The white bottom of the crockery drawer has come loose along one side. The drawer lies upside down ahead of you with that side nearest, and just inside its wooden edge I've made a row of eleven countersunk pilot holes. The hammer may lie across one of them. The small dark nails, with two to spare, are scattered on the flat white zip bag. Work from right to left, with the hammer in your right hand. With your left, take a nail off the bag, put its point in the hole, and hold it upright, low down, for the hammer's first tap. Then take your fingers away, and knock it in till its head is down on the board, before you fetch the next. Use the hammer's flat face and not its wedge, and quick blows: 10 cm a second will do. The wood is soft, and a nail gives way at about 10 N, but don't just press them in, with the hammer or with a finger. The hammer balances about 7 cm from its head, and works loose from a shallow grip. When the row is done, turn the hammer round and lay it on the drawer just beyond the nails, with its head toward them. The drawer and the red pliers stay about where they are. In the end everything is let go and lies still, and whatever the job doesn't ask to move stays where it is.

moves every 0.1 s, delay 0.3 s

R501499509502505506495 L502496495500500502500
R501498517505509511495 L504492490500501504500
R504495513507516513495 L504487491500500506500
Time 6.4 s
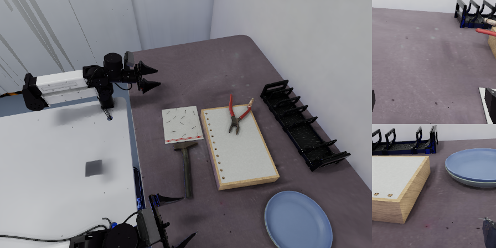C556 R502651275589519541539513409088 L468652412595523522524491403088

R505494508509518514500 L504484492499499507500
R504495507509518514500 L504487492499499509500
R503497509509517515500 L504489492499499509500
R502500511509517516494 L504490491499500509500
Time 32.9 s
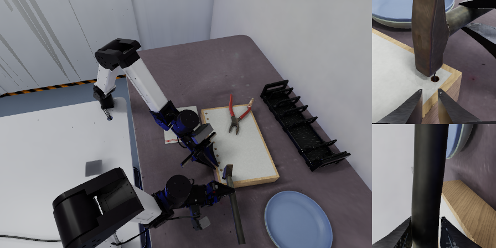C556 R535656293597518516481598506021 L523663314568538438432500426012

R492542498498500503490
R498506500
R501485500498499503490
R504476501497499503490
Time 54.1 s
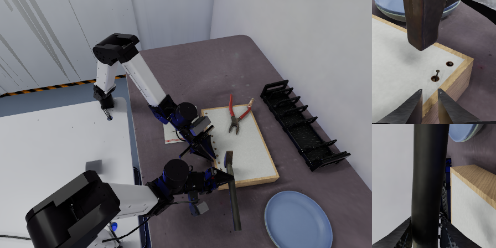C556 R533655300597520515479598505021 L522663321568538438432501426012

R505469504
R501498502
R495530499497499502490
R492545497497499503490
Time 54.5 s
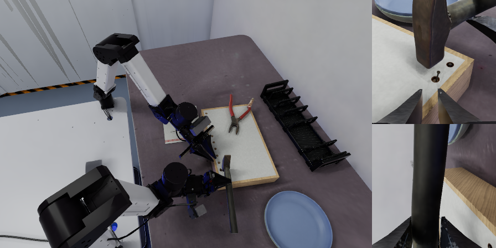C556 R533650300597518516481598507021 L522663321568538438432501426012

R498508500
R503478503
R505470504
R501498502
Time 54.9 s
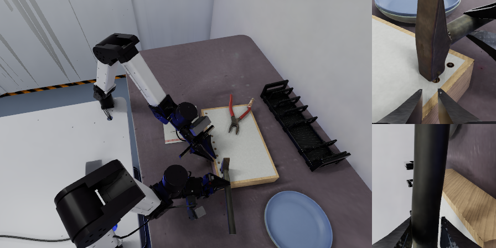C556 R532659299597520515479598506021 L522663321568538438432501426012

R495530499497499502490
R492544497497499502490
R498508499
R503479502
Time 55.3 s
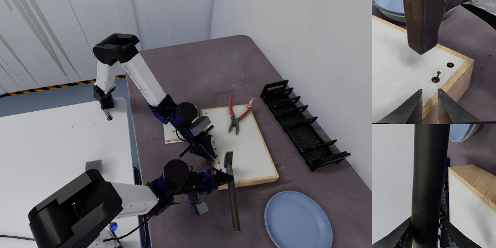C556 R532656300597520515479598505021 L522663321568538438432501426012

R506470503498498502490
R502498501498499502490
R495531499497499503490
R491546497497499503490
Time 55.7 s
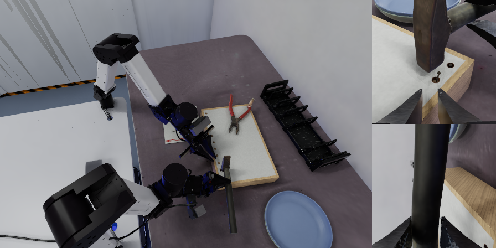C556 R533651300597517516481598507021 L522663321568538438432501426012

R498508499
R503480502
R506471503497499502490
R502498501498499501490
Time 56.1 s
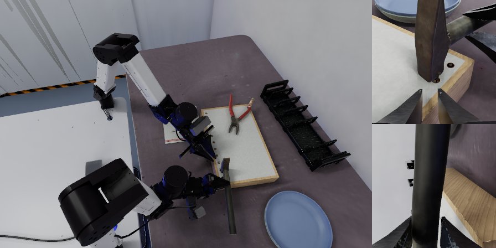C556 R532659299597519515480598507021 L522663321568538438432501426012

R495531498497499502490
R491545497496499503490
R498507500
R502482502498498501490
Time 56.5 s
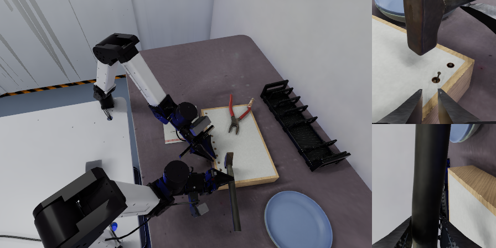C556 R533657299597520515479598505021 L522663321568538438432501426012

R505473503497498502490
R502498502
R495529499497499503490
R491544497497499503490
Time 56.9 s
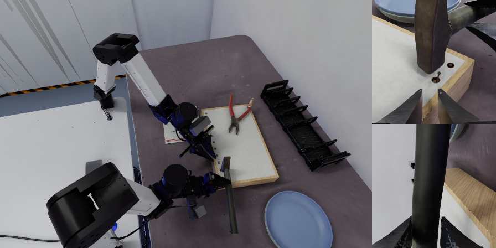C556 R533654299597518515481598507021 L522663321568538438432501426012

R498509500
R502483503
R505473503497498502490
R501498502
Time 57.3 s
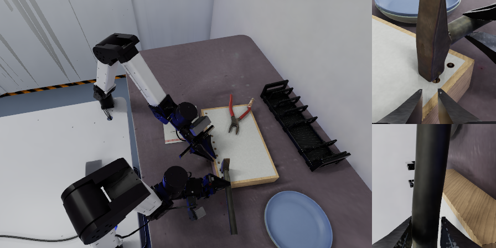C556 R532659299597518515481598507021 L522663321568538438432501426012

R495530499497499503490
R492542498497499503490
R495523499
R498505500498499501490
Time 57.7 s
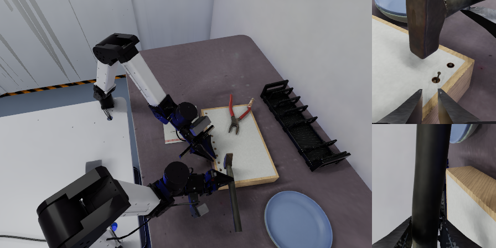C556 R533658300597520516479598505021 L522663321568538438432501426012

R499498501495498504490
R500494501495498504490
R501492502497498502490
R502493501
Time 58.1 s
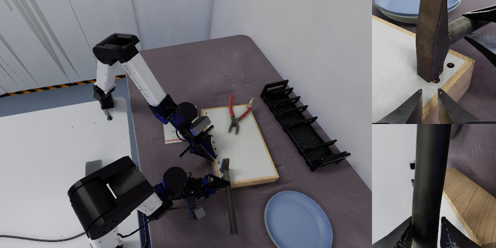C556 R532659299597518515481598507021 L522663321568538438432501426012

R502495501
R502495501
R502495502
R502495502
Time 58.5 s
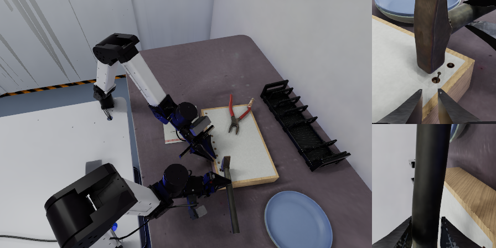C556 R533656299597519516480598506021 L522663321568538438432501426012

R502495501
R501497501
hold
hold
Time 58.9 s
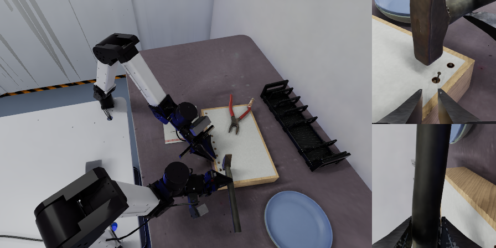C556 R533653300597519516480598505021 L522663321568538438432501426012

hold
hold
hold
hold
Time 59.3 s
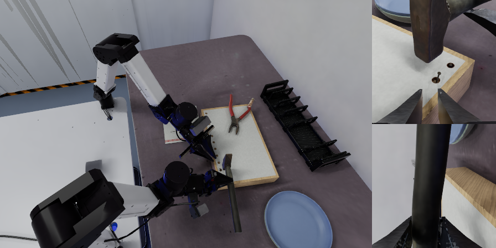C556 R533653300597520516479598505021 L522663321568538438432501426012

hold
R497495499
R493490497
R494508498
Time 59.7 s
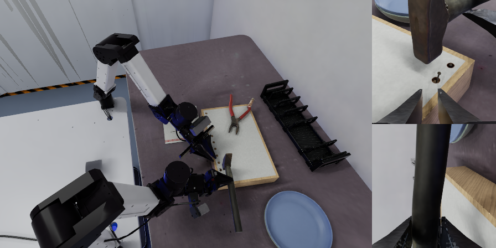C556 R533653300597520516479598504021 L522663321568538438432501426012

R496531498
R496543498
R498499499
R499464500
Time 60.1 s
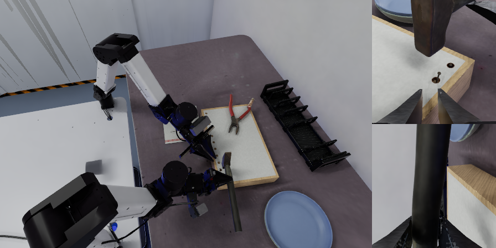C556 R532656300596521517478598503021 L522663321568538438432501426012

R498486500
R498524500
R496548499497500504490
R498504499
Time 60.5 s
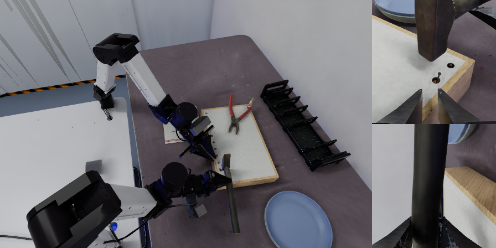C556 R533649300597516517483598507021 L522663321568538438432501426012

R498465501
R498486500
R498524500
R496548498497500504490
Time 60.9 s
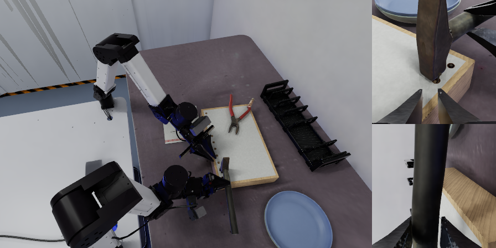C556 R532655299597519516480598505021 L522663321568538438432501426012

R498503498
R499466500
R498487499
R498524499
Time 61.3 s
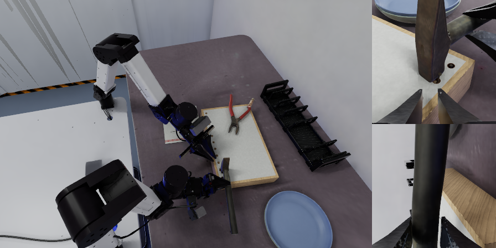C556 R532659299597520516479598505021 L522663321568538438432501426012

R496548497497500503490
R498503498
R499466500
R498488499
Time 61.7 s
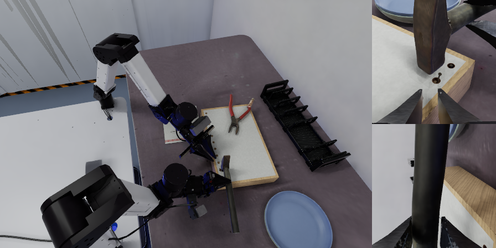C556 R532659299597519516480598506021 L522663321568538438432501426012

R498524499
R496548498497500504490
R498503499
R499467500
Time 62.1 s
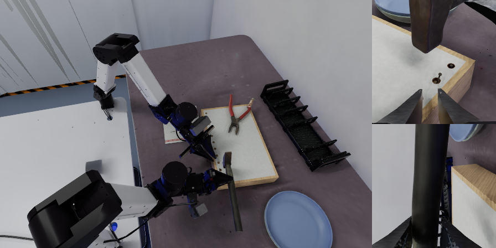C556 R532656300597519516480598505021 L522663321568538438432501426012

R498488499
R498524499
R496548498497500504490
R498503499
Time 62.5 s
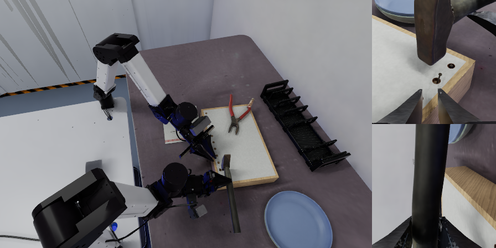C556 R533650300597516517483598508021 L522663321568538438432501426012

R498467499
R498489499
R499525500
R496548498497500503490
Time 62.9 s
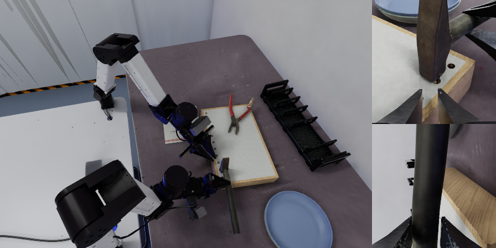C556 R532653299597519516480598506021 L522663321568538438432501426012

R498503498
R498468499
R498489499498499502490
R498524500
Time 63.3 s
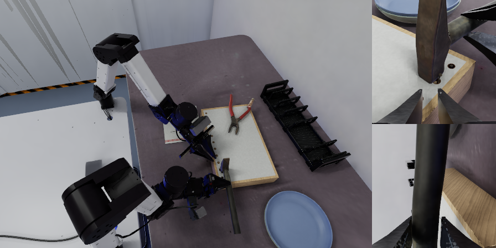C556 R533659299597518516480598506021 L522663321568538438432501426012

R496545498497500504490
R497525498
R497491499
R497468498496499503490
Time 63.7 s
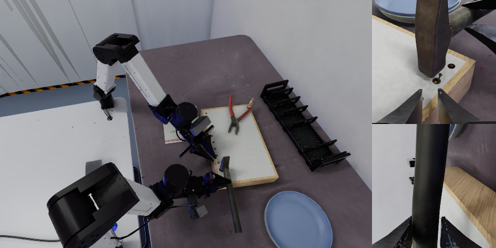C556 R533658300597519516480598506021 L522663321568538438432501426012

R498474499497499502490
R499495501
R497511500497500504490
R498507499
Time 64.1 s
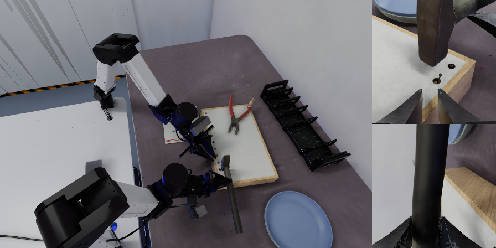C556 R533651299597517516482598507021 L522663321568538438432501426012

R499503499
R499502499
R499502499
R499502499
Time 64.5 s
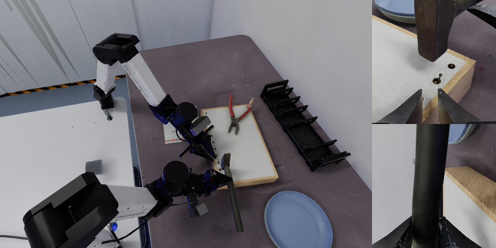C556 R532652299597520516479598504021 L522663321568538438432501426012

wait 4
R499496500
R498493500
R498510499
R499529499
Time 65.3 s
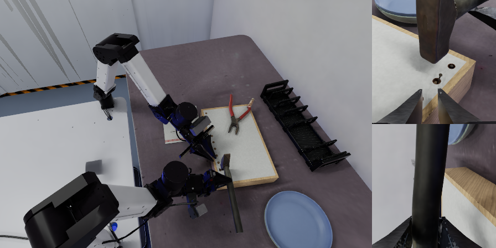C556 R532652299597520516479598504021 L522663321568538438432501426012

R498538500
R500498500
R499466501
R500486502
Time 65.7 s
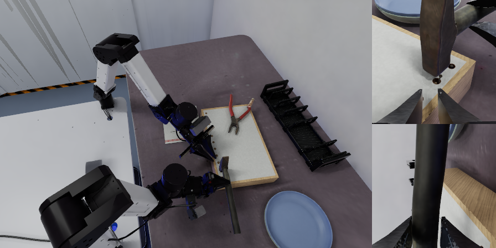C556 R532657299597520515479598505021 L522663321568538438432501426012

R500522502498498501490
R497545501497498503490
R499500501
R500464502
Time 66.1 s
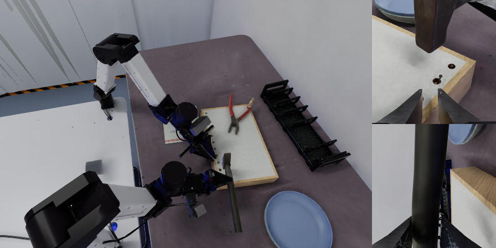C556 R532656299597520515479598505021 L522663321568538438432501426012

R500486501
R500522501497499502490
R497546500496499504490
R499501500
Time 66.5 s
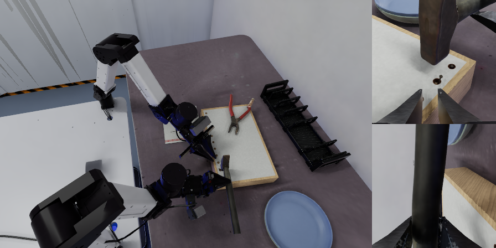C556 R532650299597516516483598509021 L522663321568538438432501426012

R500465502
R500487501
R500523501
R497545500496499503490
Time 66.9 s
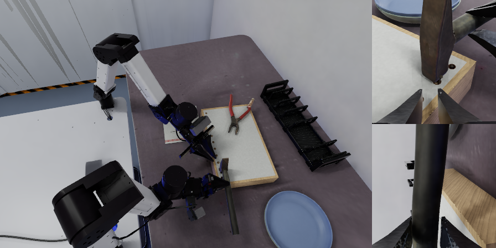C556 R532656299597519515480598506021 L522663321568538438432501426012

R500500500
R500466501
R499487501
R500522501
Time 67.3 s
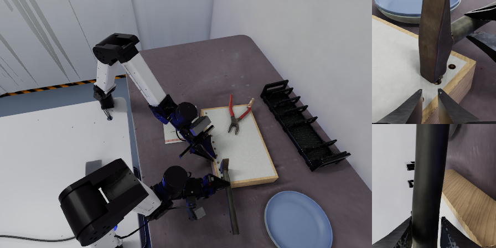C556 R532659299597519515480598507021 L522663321568538438432501426012

R498545500497499503490
R500501500
R500466501498498501490
R499487500497498502490
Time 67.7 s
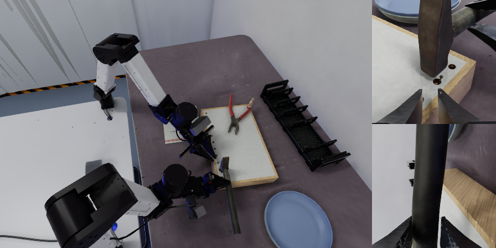C556 R532658299597519515480598506021 L522663321568538438432501426012

R500523501498499502490
R498546500496499503490
R499501500
R499467501498498501490
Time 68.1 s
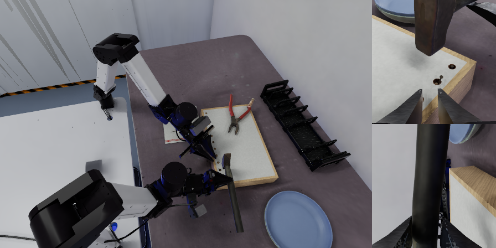C556 R532657299597520516479598505021 L522663321568538438432501426012

R499488501498498502490
R500522502498499502490
R498543500496499503490
R499523500
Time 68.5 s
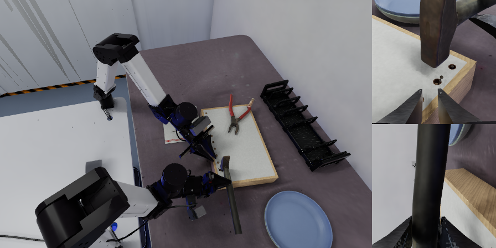C556 R533651299597516516483598508021 L522663321568538438432501426012

R499489501
R498467500496498503490
R499473501497498502490
R500493502498498502490
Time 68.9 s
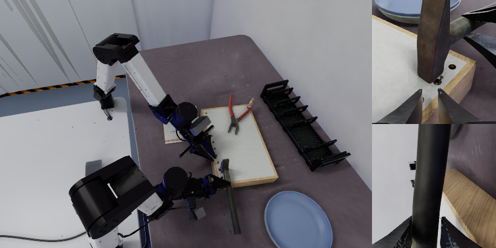C556 R533659299597517515482598508021 L522663321568538438432501426012

R499509501497499504490
R499504501
hold
hold
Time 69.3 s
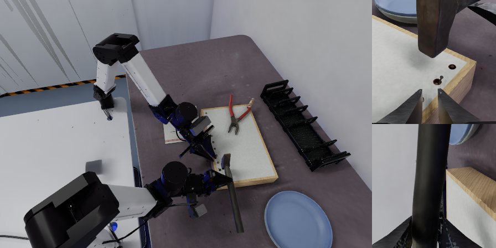C556 R532651299597519516480598506021 L522663321568538438432501426012

hold
hold
R497498501
R494497501
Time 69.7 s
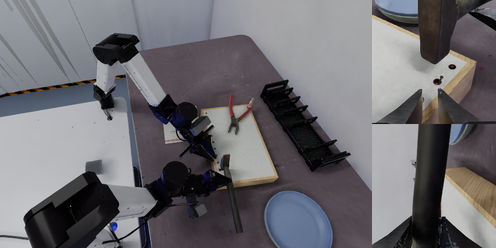C556 R532652299597520516479598505021 L522663321568538438432501426012

R495513500
R497531498
R498540497
R499500498
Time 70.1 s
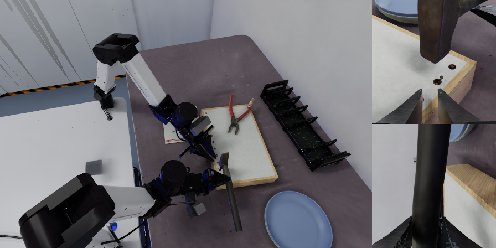C556 R531652300597519516480598505021 L522663321568538438432501426012

R497473497496500502490
R498488499497500501490
R499524500497500502490
R497546498496500503490
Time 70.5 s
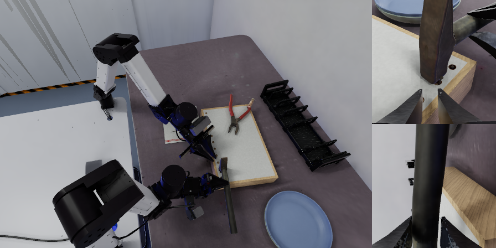C556 R531656299597519515480598507021 L522663321568538438432501426012

R499502499
R499468500
R498489499498499502490
R498524500498499502490
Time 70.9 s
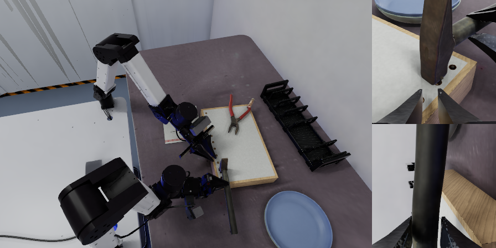C556 R531659299597518514481598507021 L522663321568538438432501426012

R497547499497499504490
R499502499
R499469500498498501490
R498489499497499501490
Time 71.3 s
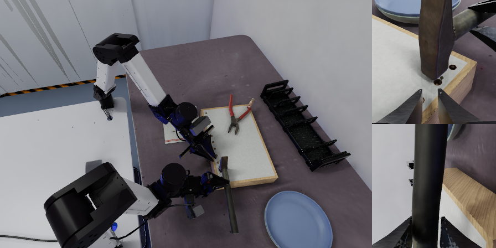C556 R531659299597518514481598507021 L522663321568538438432501426012

R499524500497499502490
R497546499496499503490
R499502499
R498469500497499501490
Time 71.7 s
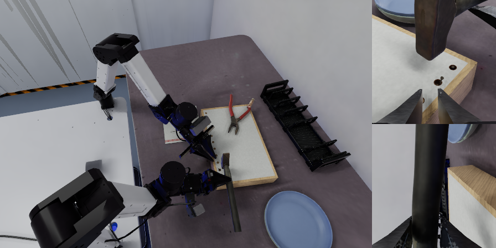C556 R531657299597520515479598505021 L522663321568538438432501426012

R498490499497499502490
R499524499498500502490
R497544498497499504490
R498524498
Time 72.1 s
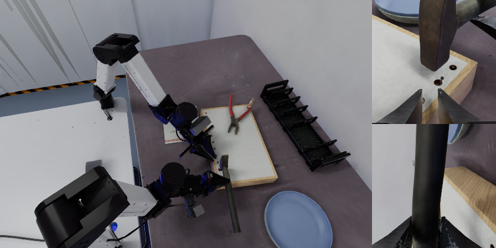C556 R531653300597517515482598507021 L522663321568538438432501426012

R497492500
R497469499495499503490
R498475499496499502490
R499494500497500502490
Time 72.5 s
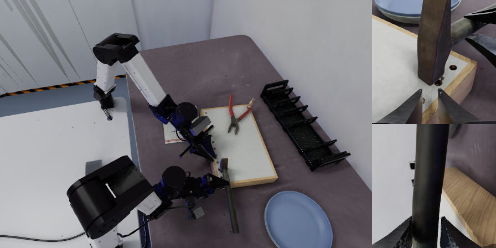C556 R532659300597517515481598508021 L522663321568538438432501426012

R498510499496500503490
R499506499
hold
hold
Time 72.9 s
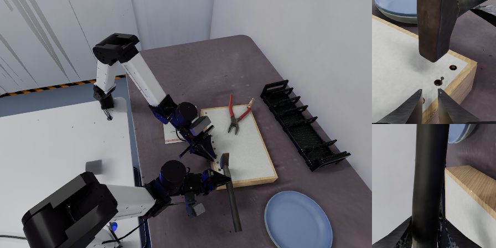C556 R531652300597519515480598506021 L522663321568538438432501426012

hold
hold
hold
hold
